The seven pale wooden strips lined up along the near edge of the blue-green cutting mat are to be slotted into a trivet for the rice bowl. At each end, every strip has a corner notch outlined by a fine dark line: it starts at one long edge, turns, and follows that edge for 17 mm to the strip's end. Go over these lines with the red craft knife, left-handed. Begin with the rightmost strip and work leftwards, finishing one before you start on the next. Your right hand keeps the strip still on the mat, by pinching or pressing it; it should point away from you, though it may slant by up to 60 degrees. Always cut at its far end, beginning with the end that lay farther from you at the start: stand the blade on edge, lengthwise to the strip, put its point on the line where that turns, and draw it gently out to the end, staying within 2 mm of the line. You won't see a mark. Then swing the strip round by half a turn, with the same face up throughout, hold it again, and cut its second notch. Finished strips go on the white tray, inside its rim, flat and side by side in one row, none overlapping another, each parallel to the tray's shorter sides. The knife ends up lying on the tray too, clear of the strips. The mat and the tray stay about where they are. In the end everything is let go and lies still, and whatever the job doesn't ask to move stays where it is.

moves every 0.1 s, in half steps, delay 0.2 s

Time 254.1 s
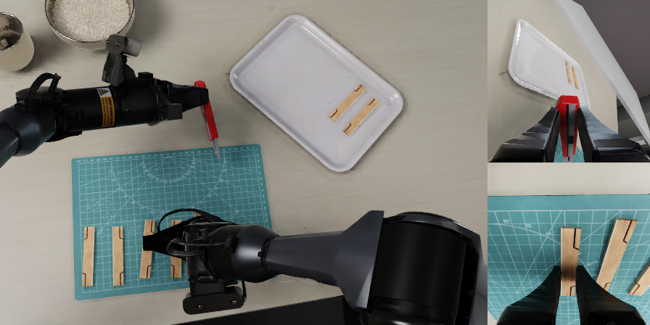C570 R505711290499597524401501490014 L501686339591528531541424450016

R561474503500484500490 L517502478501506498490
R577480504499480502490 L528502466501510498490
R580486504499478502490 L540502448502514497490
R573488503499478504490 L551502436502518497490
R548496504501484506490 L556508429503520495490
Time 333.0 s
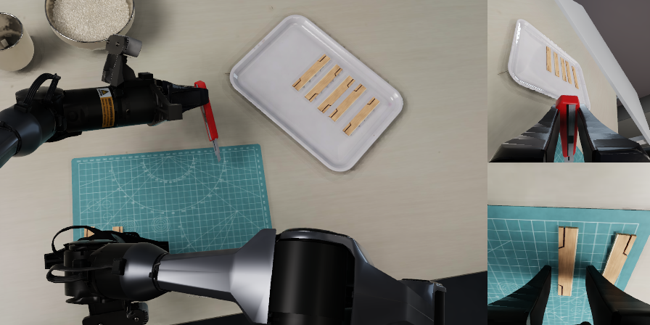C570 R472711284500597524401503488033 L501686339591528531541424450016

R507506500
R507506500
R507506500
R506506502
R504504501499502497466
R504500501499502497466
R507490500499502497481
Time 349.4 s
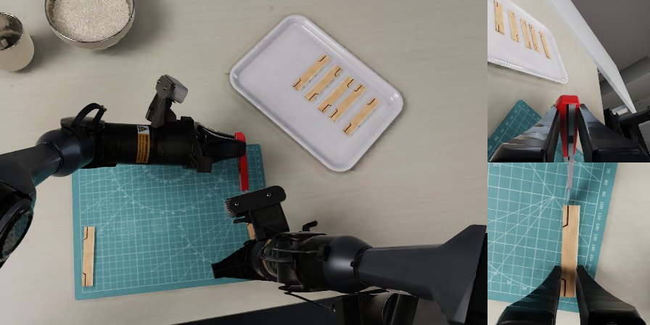C570 R526712285494597524597500526014 L517693322597523511525424440016

R507504497
R505504496
R505498496 L492494509500496500490
R506492499 L482488519500492500490
R506464499 L465478537499486502490
R506438499 L455466549498482503490
R505432511501502498490 L447462556499478504490
R503440524500508500490 L446462558499476504490
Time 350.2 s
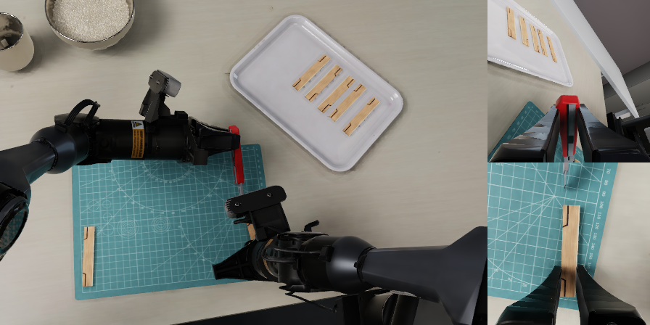C570 R527708285494597524596499527014 L512692327595525516530423443016

R509462554500518500490 L451470554502478504490
R514476579500526500490 L456476547501482503490
R518484616502538501490 L470480533501488503490
R522490638501546498490 L480482523502492501490
R526492658501552498490 L490484510
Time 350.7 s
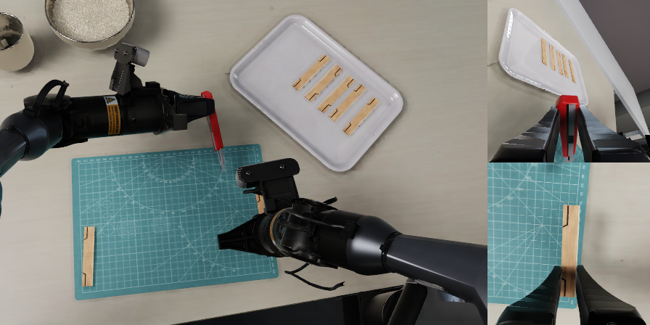C570 R529702296497597524599500512014 L502688338591528529540423450016

R527492666500556500490 L497484505
R531492671500558500490 L499486502
R532492669501558498490 L500486500
R532492667501558498490 L500486500
R533490665500560500490 L500486500
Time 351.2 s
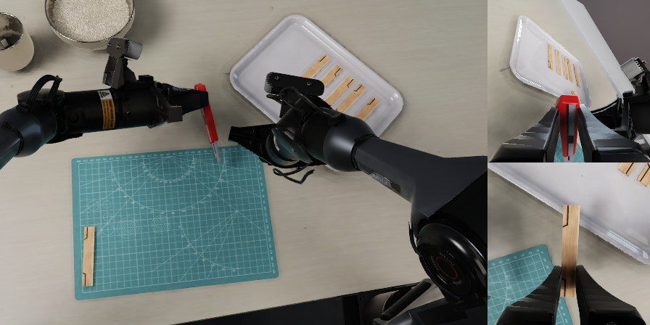C570 R534703331507597523596500472014 L501688339591529531541424450016

R532490648498554499490 L500490500
R530488630498548499490 L500494500
R522492592498536499490
R515496566498528499490
R510506536498518499490
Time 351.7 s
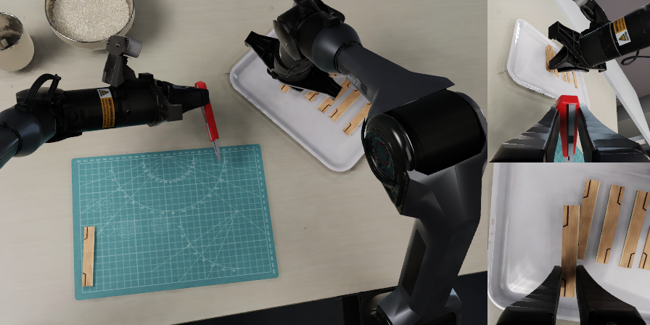C570 R539705362515597518579499439014 L501686339591528531541424449016

R506514519500510500490
R505516506
R503514507
R503504507
R503498507
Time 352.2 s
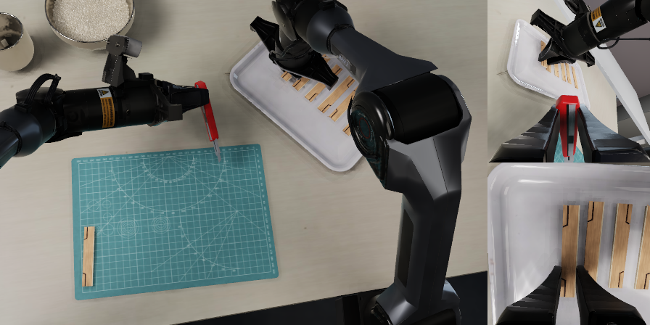C570 R540709364517597515576497435014 L501686339591528531541424449016

R504492505
R504490505
R504488505
R503488507
R503488507
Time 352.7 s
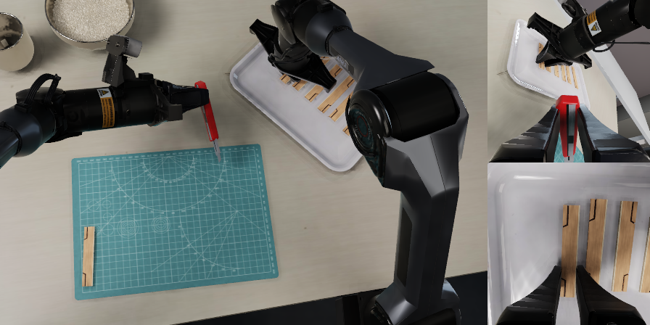C570 R540710364517597515575497434014 L501686339591528531541424449016

R502490504
R502490504
R499490504
R501492503
R499494502
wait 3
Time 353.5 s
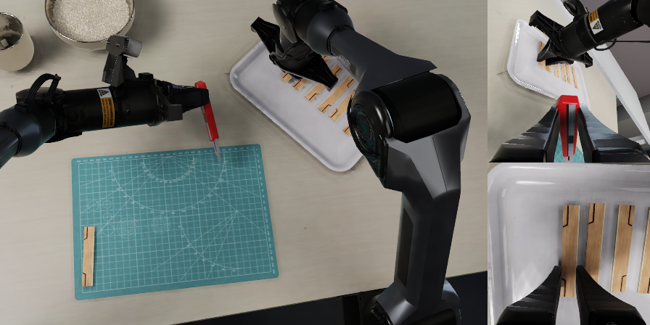C570 R540709364517597516575498434014 L501686339591528531541424449016

hold
R499506502
R499512502
R499514502
R499516502
R499516502
R498516499
R498512499498500499514
R498510499498500499507
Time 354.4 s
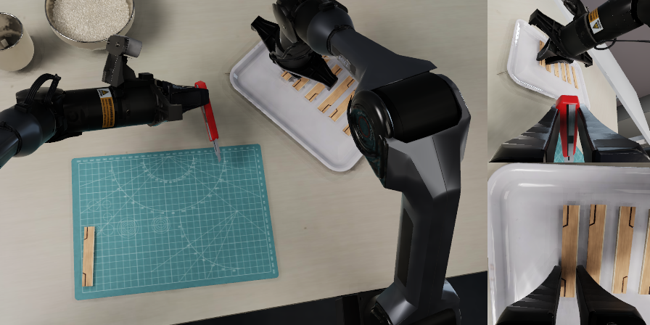C570 R540709365517597517575499434014 L501686339591528531541424449016

R498496499498500499505
R499484497
R500474493496496499500
R500464486496492499500
R501470470494478501500
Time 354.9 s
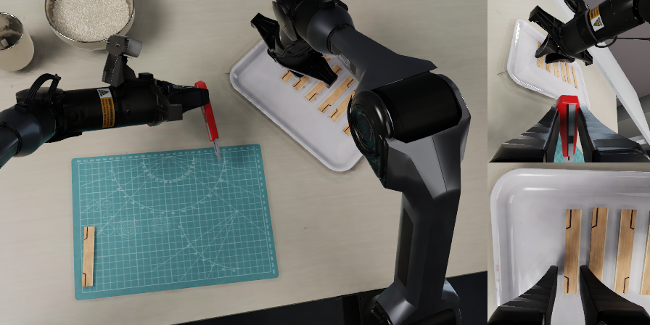C570 R540707366517597518575499434021 L501686339591528531541424449016

R502482455493468503500
R502496429491448503500
R501504413488432504500
R495506390487408505513
R489504374484392506513
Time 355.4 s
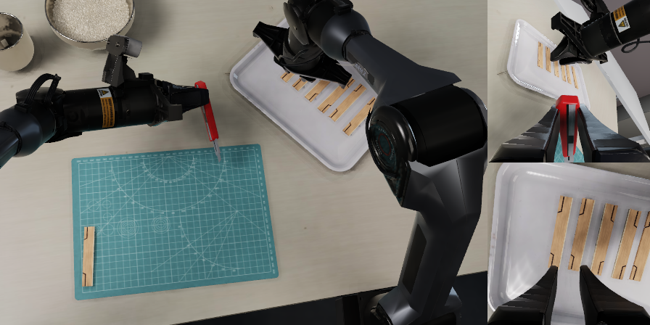C570 R542702354511598517592497461024 L501686339591528531541424449016

R478504354482374505507
R469506343482364502500
R450506338482356498500
R436508338482352495500
R417508344482350490500
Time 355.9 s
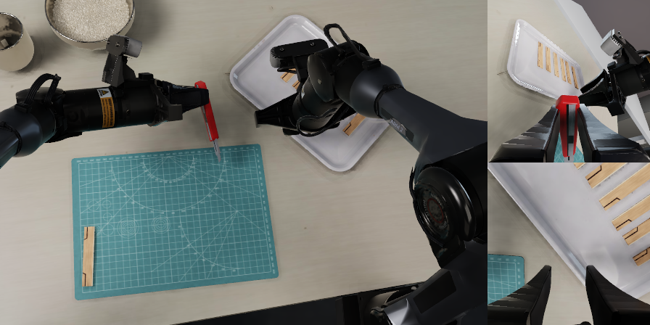C570 R539701327498600508593498538033 L501686339591528531541424449016

R406508347483350486500
R392508356486352481500
R383508367490354479500
R367506393496354478500
R360510410500352476500
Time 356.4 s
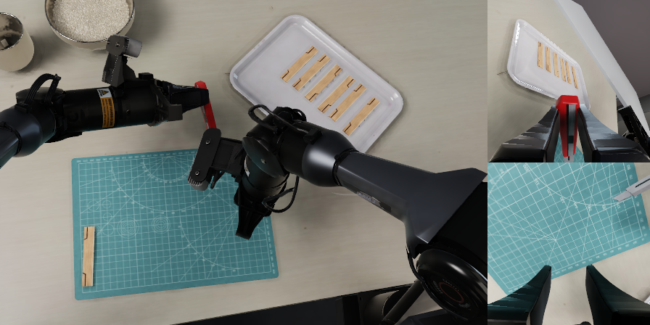C570 R517700299502600500513500599033 L501686339591528531541424449016

R355512428506354477500
R354514442509354477500
R362514457512364479500
R370516470512372482500
R393516480513390485500
